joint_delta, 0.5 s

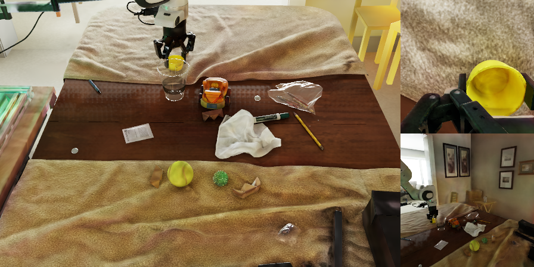R joints 58 48 -20 -95 22 137 88, 513 429 33, -2 -2 -100, 86 50 -3, 60. Camera 661 -840 834, -4 75 -66, 100 5 0

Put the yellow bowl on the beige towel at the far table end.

R497520507517505520502461
